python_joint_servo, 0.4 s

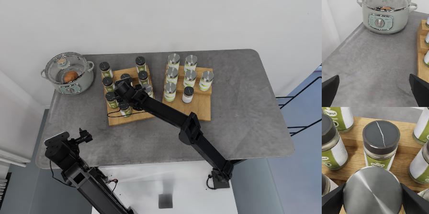R joints 54 142 136 -39 28 23, 444 163 145, 73 23 -65, 30 -95 0, 65. L joints 44 21 43 -50 18 8, 175 386 232, 79 36 -50, 42 -91 0, 85. Camera -97 15 976, 46 -3 -89, -6 -100 0
right.servo_j([0.945, 2.470, 2.381, -0.673, 0.481, 0.408])
right.gripper.move(0.065)
left.servo_j([0.772, 0.375, 0.746, -0.870, 0.307, 0.138])
left.gripper.move(0.085)

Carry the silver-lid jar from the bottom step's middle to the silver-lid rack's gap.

right.servo_j([0.945, 2.473, 2.388, -0.672, 0.484, 0.408])
right.gripper.move(0.024)
